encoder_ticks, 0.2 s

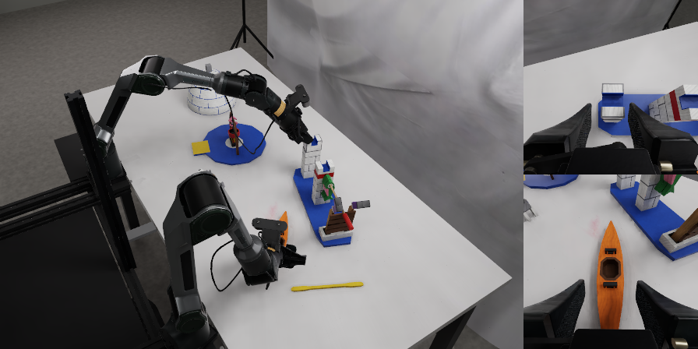R joints -27 96 -17 -72 -43 21, 270 -205 62, 52 57 -64, 74 -68 0, 60. L joints -30 125 -104 14 36 -23, 508 24 169, 62 -20 -76, -29 -96 1, 43. Camera -127 -825 1009, 36 63 -69, 86 -50 0
1736,3140,1856,1224,1559,2287,60,1705,3475,860,2211,2462,1785,43

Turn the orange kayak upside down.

1736,3142,1852,1212,1563,2292,62,1705,3475,860,2211,2462,1785,44
